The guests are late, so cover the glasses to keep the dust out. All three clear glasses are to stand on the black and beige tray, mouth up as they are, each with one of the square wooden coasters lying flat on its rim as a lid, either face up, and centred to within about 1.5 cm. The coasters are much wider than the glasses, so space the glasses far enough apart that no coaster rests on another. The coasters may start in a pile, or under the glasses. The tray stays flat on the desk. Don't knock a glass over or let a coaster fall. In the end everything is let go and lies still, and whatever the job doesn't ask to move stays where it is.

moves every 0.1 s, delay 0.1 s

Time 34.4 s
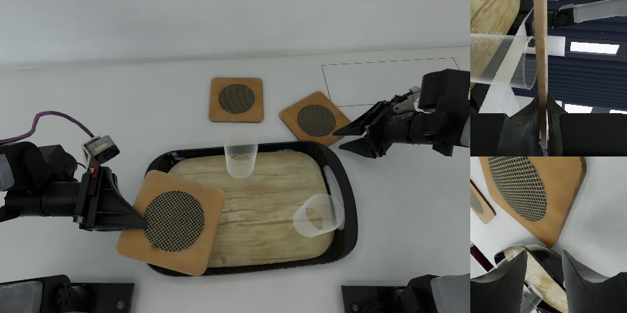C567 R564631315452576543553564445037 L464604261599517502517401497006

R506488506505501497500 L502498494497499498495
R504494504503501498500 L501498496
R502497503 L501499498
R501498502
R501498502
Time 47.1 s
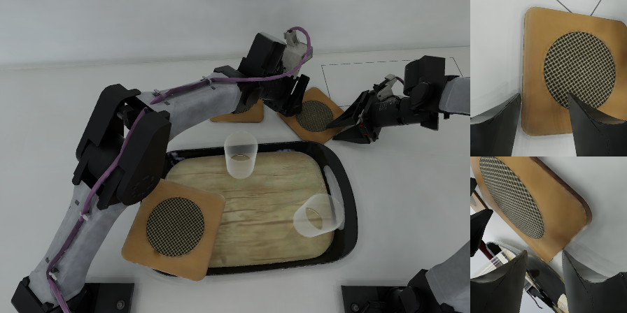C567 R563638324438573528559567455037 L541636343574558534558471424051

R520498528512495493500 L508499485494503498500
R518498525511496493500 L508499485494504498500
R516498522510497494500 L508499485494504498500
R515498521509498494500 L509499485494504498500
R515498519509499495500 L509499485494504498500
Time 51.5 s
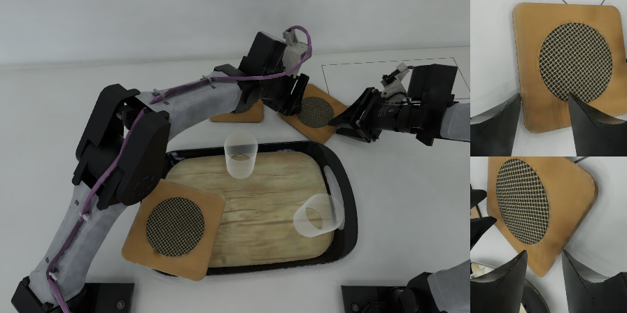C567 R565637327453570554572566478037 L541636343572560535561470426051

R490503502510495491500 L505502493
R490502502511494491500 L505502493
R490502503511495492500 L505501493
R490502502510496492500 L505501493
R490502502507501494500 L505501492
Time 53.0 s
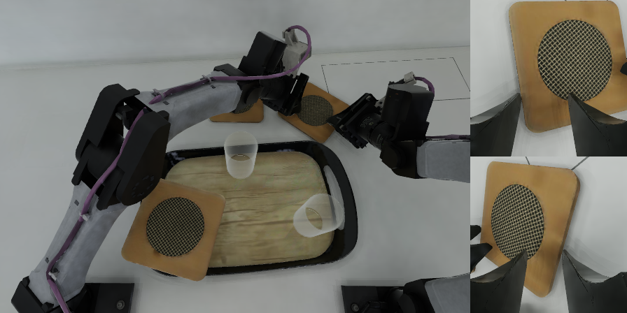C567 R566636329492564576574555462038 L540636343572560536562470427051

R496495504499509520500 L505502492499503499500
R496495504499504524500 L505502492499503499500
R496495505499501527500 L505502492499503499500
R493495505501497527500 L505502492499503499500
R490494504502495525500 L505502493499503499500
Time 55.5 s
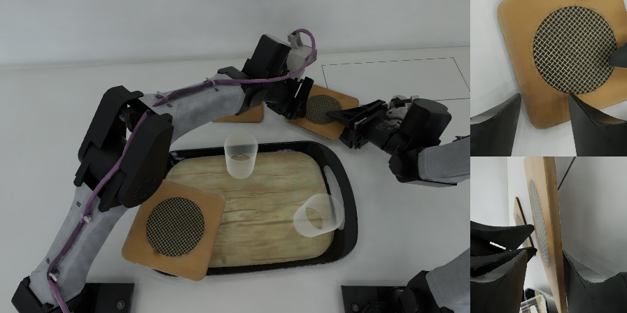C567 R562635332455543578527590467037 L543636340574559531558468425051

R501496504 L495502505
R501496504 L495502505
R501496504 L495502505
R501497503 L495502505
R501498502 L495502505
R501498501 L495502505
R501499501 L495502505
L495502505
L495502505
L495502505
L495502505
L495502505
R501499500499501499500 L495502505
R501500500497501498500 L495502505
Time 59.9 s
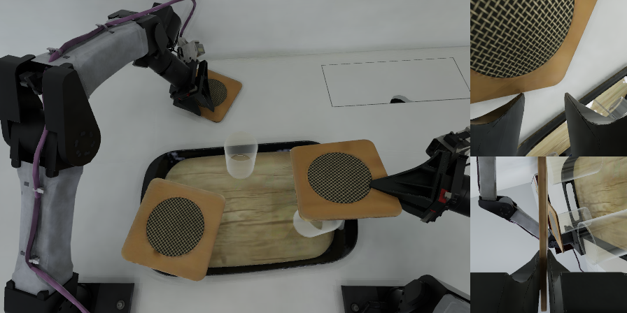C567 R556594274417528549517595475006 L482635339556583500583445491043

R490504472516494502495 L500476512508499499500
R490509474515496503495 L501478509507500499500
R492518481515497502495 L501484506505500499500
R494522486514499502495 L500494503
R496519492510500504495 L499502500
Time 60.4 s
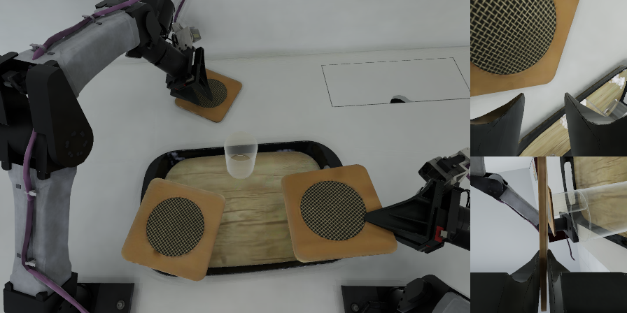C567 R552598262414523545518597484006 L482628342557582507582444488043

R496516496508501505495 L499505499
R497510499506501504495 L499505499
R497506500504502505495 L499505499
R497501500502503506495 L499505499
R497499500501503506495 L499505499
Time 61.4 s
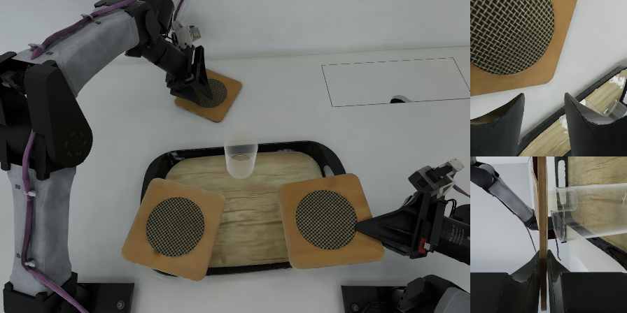C567 R552605261412519544518598494006 L482628343557582507582444488043

R498497501499502504495 L499504499
R499498501 L500504499
L500504499
L500504499
L500504499
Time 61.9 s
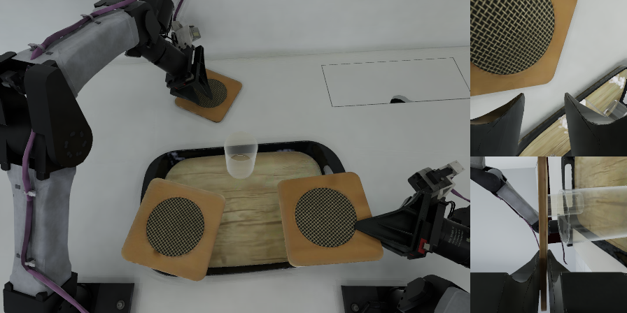C567 R551604261413515547514599493006 L482628343557582507582444488043

L500504499
L500504499
R502503502500500499495 L500503499
R503506504500501498495 L500504499
R504507505501501498495 L500503499
R504506505499501498495 L500503499
R503505504
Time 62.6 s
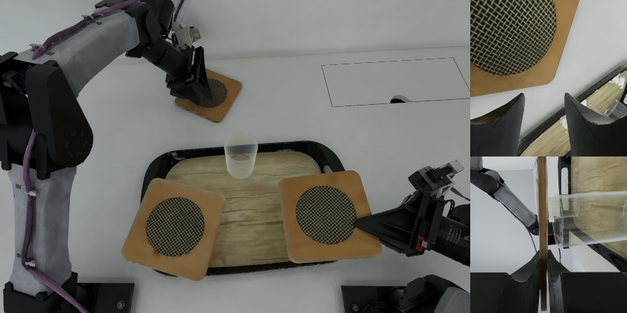C567 R552606262414516548516599495006 L482629343557582507582444488043

R502503503
R501501501
hold
R501501500500500499540
R501501500501500499540
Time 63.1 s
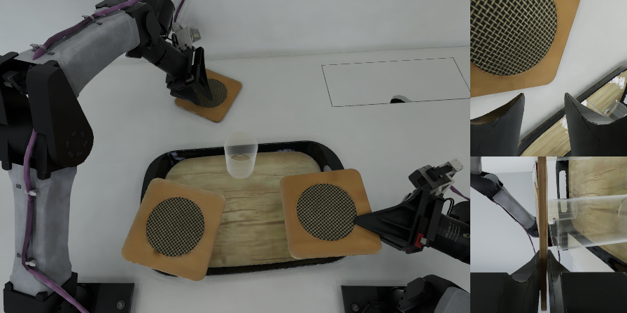C567 R553607264414517548516599494011 L482629343557582507582444488043

R500501500501499499540
R500501500501499498534
R501501500501499498528
R501501500501500499512
hold
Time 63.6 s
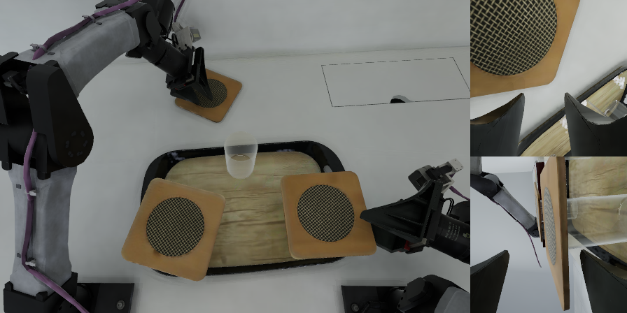C567 R553607264414517548515599494077 L482629343557582507582444488043

hold
hold
hold
hold
hold
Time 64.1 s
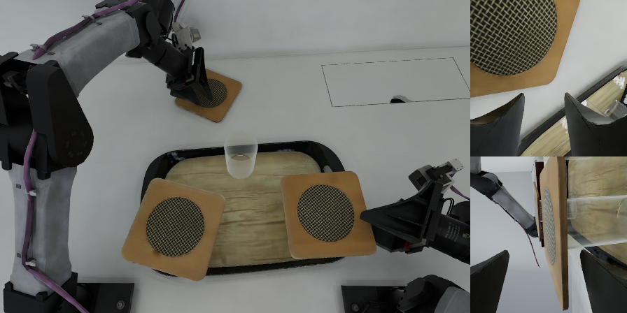C567 R553607263414517548516599495077 L482629343557582507582444488043

hold
R502500502500501499500
R504500503500503499500
R510500506500507500500
R514499508500510500500
R520500511500514500500
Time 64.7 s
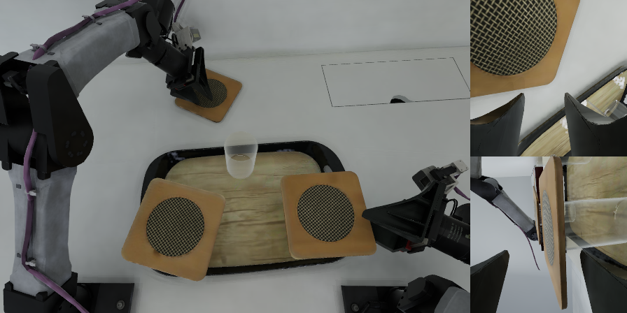C567 R555607264416517552516598493077 L482629343557582507582444488043

R525500512500516499500
R530496513500519499500
R533491513500521499500
R525482513500515496493
R515474512499509495493
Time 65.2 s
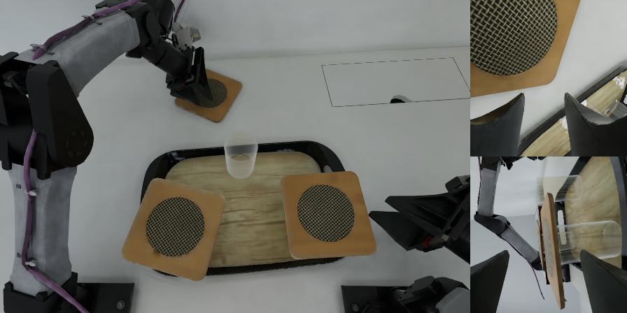C567 R566606269433518572515598489076 L482629343557582507582444488043

R505467513495503496491
R499464513491500500495
R490460514486497503494
R486460514484495503500
R476460522482493499493
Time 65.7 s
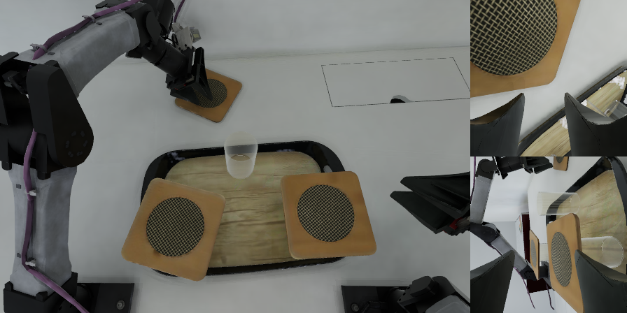C567 R568593275436527572531595492064 L482629343557582507582444488043

R468463530482491495494
R458473539480492494493
R455485546480495493500
R453498552480497491494
R452502555483498489500
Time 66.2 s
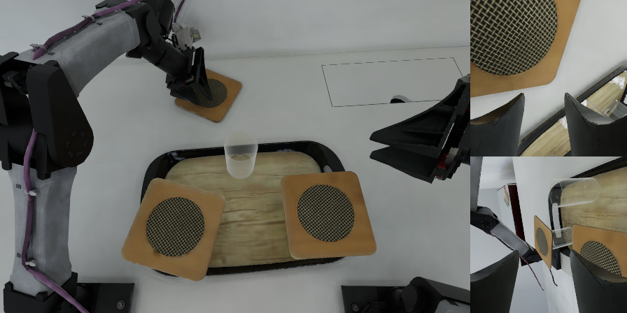C567 R551581289426544550545589488054 L482629342557582507582444488043

R451502557487497487494 L497498502502502500500
R451499558491495486500 L495496503504503500500
R450501557493494487494 L489492508510507499500
R450503556495493487500 L483489513515511498500
R452514551496494489500 L477485517521514496500
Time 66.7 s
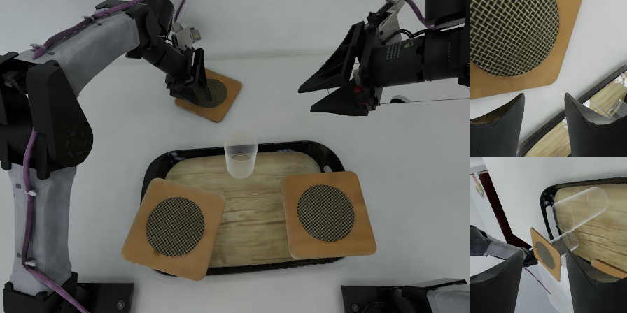C567 R529583311429565529561576480045 L481630343557582507582444485043

R455523548498494491500 L476481519525517495500
R459538541499496493500 L478477517527519494500
R462548538500497495500 L481469519529520493500
R462554535500498496500 L484467518529520493505
R462556534500499497500 L485470517528519493505
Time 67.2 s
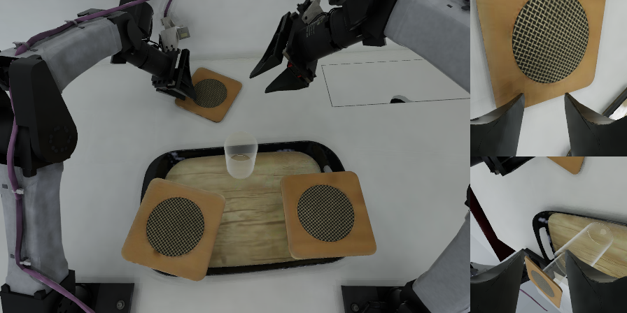C567 R512598330434573520570569482044 L471633349561577516575449459044

R463555532499499498500 L488477513523516494505
R464553530499500498500 L491482510519513494500
R471547524 L494485509516511495500
R476543518500501499500 L496487508513509495500
R484534510 L498486507511507496500
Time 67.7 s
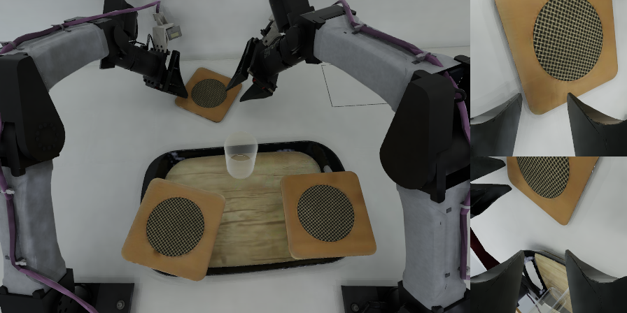C567 R500622341436575517573566484044 L465635353567571521566456440049

R488529507 L499487505509505496500
R491521503 L500487504507504497500
R493519498 L501485503506504497500
R495517495497501499500 L501485503505503498500
R495516494496501499500 L501485503505503498500
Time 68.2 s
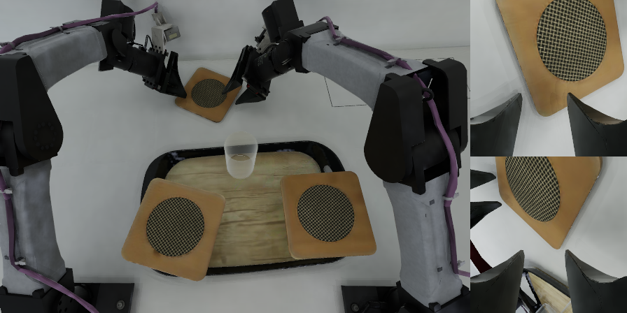C567 R498630345435574519573567486044 L464636354569569522564458435049

R495513494497501499500 L501485503505502497500
R495512495497501499500 L501485503505502497500
R495511495497501499500 L500485503504502498500
R494510495497501499500 L500485502503501499500
R495509495 L500486503503501499500
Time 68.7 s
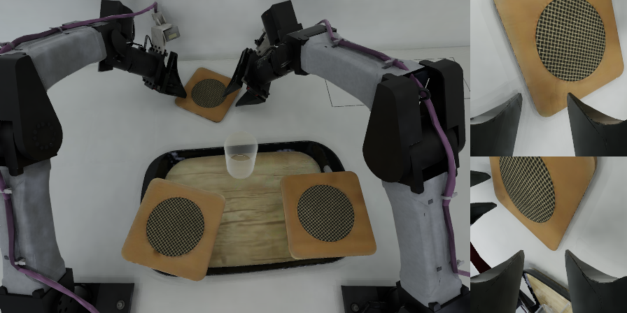C567 R498631344436574518573567485044 L464636354570568522562458434049

R496506497 L501486504503500499500
R499503499 L500489503
L500494502
L500498502
hold
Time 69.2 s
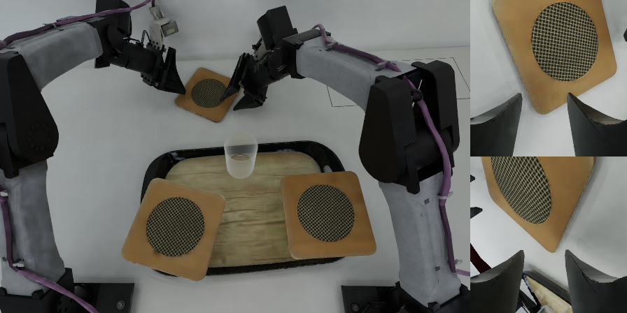C567 R497634343436575517573566483044 L465632355571567523561459432049

hold
R498501500 L501502501
R496504500 L502504500
R494508499 L503508499
R491513497 L504513498
R492516496 L504518495
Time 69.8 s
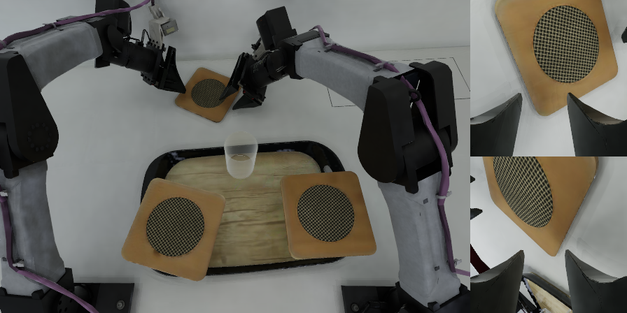C567 R496634344436575518573566484044 L465632356571566525561461431049

R495517496 L504522491496500500500
R499514497 L504522491496500500500
R500511497 L504522491496500500500
R501511497 L504520490495500501500
R502511496 L504518490495500501500
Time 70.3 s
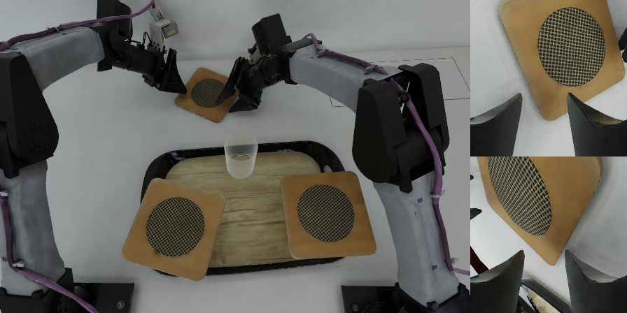C567 R493637344435574519572567484044 L465634356571565527561462430049

R502511496 L504517491495500501500
R502511496 L504518491495500500500
R502511496 L504518491495500501500
R502511496 L504518491495500501500
R502511496 L502516492495500500500
R502511496 L501513494496500500500
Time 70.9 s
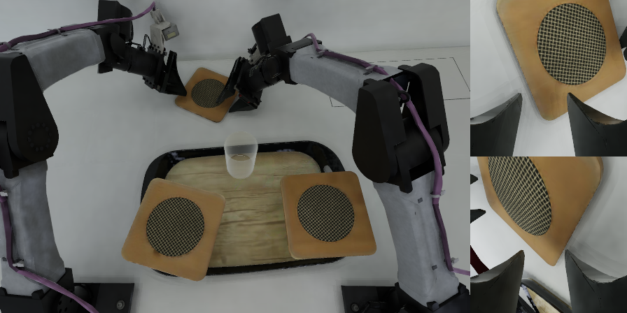C567 R493637344435574519572567484044 L465635355571566526561461431049

R502510496 L502511496497500500500
R501510496 L502511497
R501509496 L502509497
R501509496 L501509497
R501509496 L501509497
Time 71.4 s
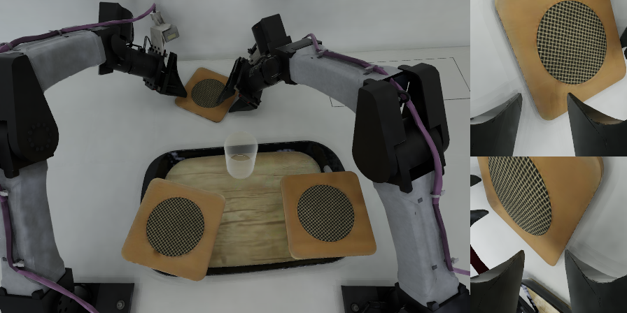C567 R493637344435574519572567484043 L465636355571566525561460432049

R501510496 L501509497
R501509496 L501509497
R501509496 L500509497
R501509496 L500509497
R501509496 L500509497
R501509496 L500509497
R501509496 L500509497
R500508497 L501508497
R500508498 L502507498498499501500
R499507499498498499500 L503506498498498501500
R498506500498498499500 L505505498498498502500
R498506500 L505505496498498502500
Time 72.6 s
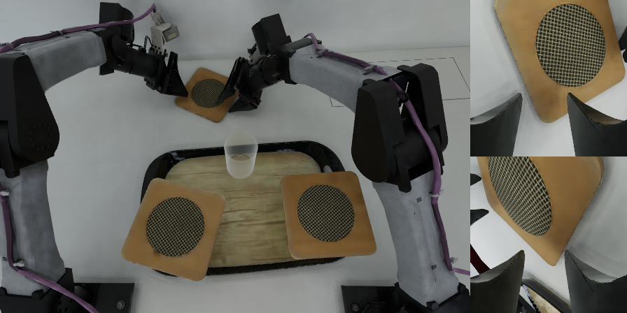C567 R493637344435574518572567483043 L466636356572565526561460432049

R498505501 L505505495498499502500
R498505501 L506505493498499503500
R498505501 L506505492498499503500
R498505501 L507505491498500503500
R498505501 L508505490497500503500
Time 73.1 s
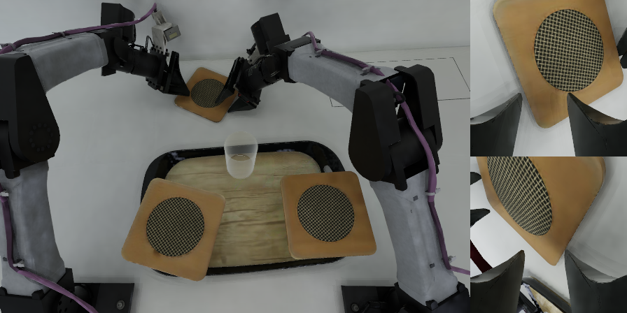C567 R493637344434574516572568483043 L467636356572564527561459432049

R498505501 L508505490497500503500
R498505502 L508504489497499503500
R498506501 L508504489497499503500
R498506501 L508504489497500503500
R498506501 L508504490496500503500
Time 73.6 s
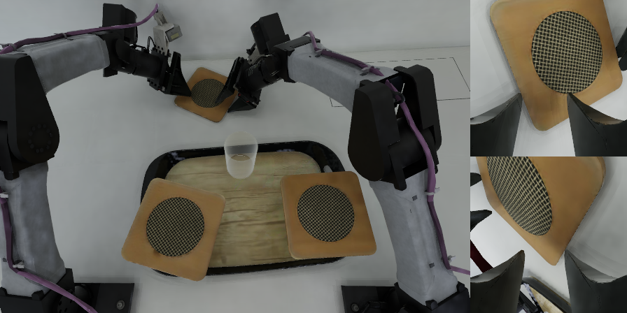C567 R493637344434574516572568483043 L468636356572564528562460432049

R498506501 L508503490496500503500
R498506501 L507503490496500503500
R498506501 L507503491497500502500
R498506501 L508503491497501502500
R498506501 L507503490497501502500
R498506501 L508503490497501502500
R498506501 L508503490497501502500
R498506501 L507503490497501502500
R498506501 L507503490497501502500
R498506501 L507503490497501502500
R498506501 L508503490497501502500
R498506501 L507503490497501502500
R498506501 L507503490496501502500
R498506501 L507503490496501502500
R498506501 L508502491497501502500
R498506501503499498500 L507503491497501502500
R498506501503499498500 L507503491497501502500
R498505500506498497500 L507503491497501502500
R497505500508498496500 L507503491497501502500
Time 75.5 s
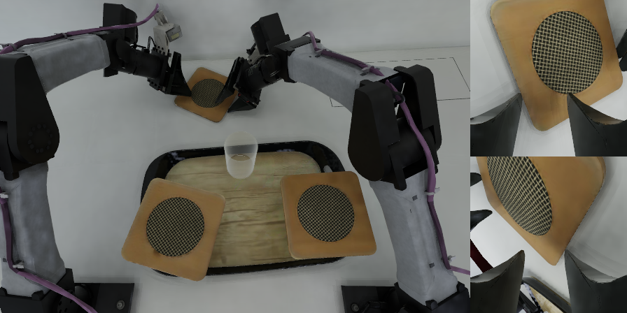C567 R493637344434573516571568483043 L468636356571564528562460433049

R497505500511498495500 L507503491497501502500
R496505499513498494500 L507503492497501502500
R495505499514498493500 L506503492497501502500
R495504499515498492500 L506503492497501502500
R494504500515498491500 L506502492497501502500
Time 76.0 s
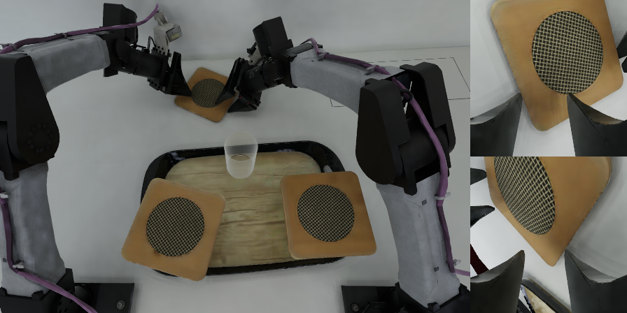C567 R493637344433571521571570489043 L468636356571564528562460433049

R494504500515498491500 L506502492497501502500
R493504500515498491500 L505502492497501502500
R493504500516498492500 L505502492497501502500
R493503500516498492500 L505502492497501502500
R492503500515498492500 L505502493497501502500
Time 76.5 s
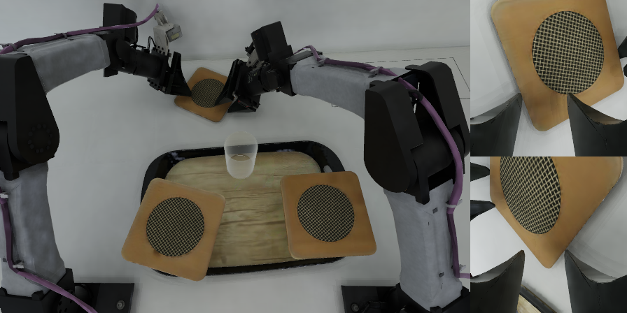C567 R492637343435570530573568499043 L468636356571564528562460433049

R492503500515498492500 L504502493497501502500
R491503500515498493500 L504502493497501502500
R491502500515498493500 L504502493497501502500
R491502499515498493500 L505502493
R491502500514500493500 L505502493
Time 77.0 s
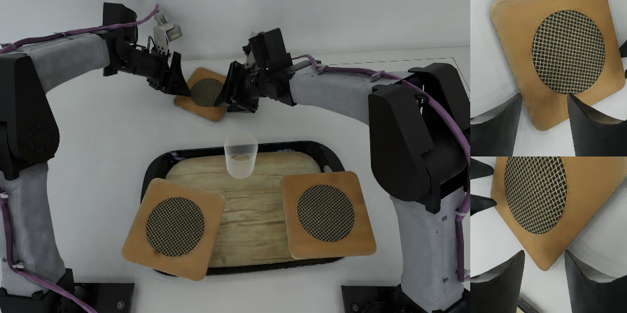C567 R492636343437568538575565509043 L467636356570565528563461433049

R492502500513501493500 L505502494
R492501501510507494500 L505502494
R492500501508511495500 L506502494
R493500502506517496500 L506502494
R494499503504520498500 L506502494
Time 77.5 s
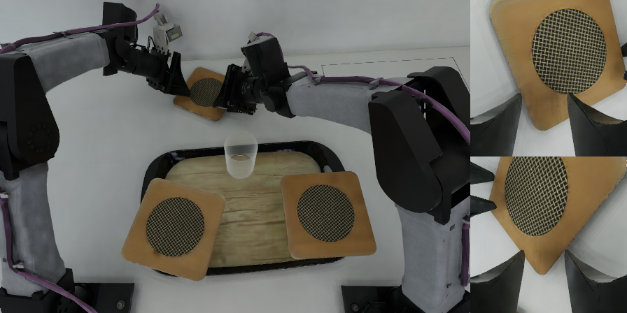C567 R492636343443565550579560512043 L467636356570566528564461434049

R494498504502522500500 L506502494
R494497503501523501500 L506502494
R495496503500523502500 L506502494
R495495503500523504500 L506502494
R496495502498519508500 L506502494
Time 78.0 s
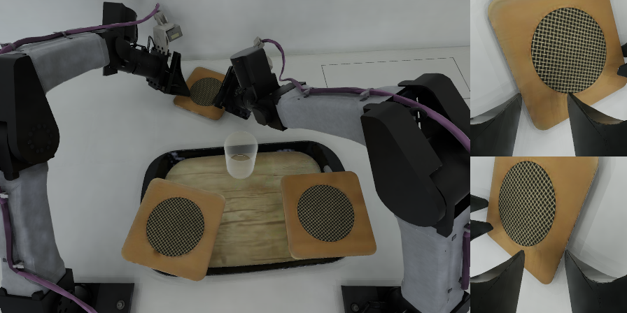C567 R492636345461565565582557492043 L467636356569566528564461434049

R498494501496515511500 L506502494
R500494501494510516500 L506502494
R500493501493505520500 L506502494
R499493501493501522500 L506502494
R496492500493497522500 L506502494
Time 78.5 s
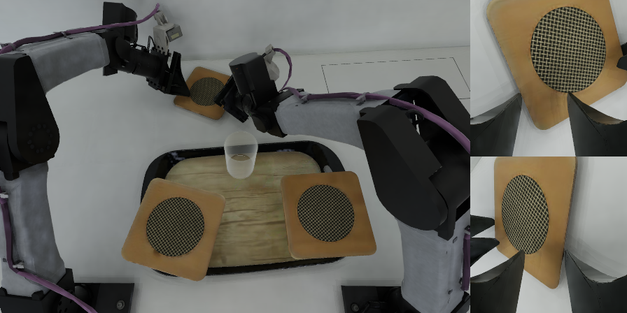C567 R493636346464562570571567477043 L467636356569566528564461434049

R493491500494494522500 L506502494
R492491502496493521500 L506502493
R490490502497492521500 L506502493
R490489501497492521500 L506502493
R491488500496492520500 L506502494
